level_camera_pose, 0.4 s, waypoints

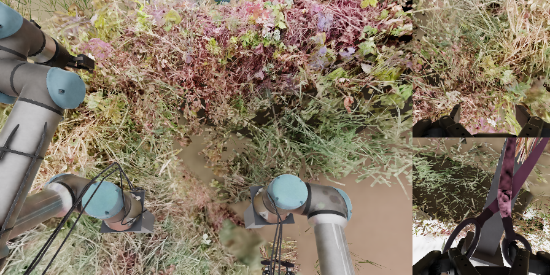R 316 1099 -9, -2 -20 98, -96 28 4, 70. L -424 533 549, -4 88 46, -100 -2 -6, 88. Camera 1624, 0 87 49, 100 -1 0
R579775248498480598404528504070 L394633387496588546400498494088

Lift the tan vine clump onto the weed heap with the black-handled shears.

R607784252494484599405530499031
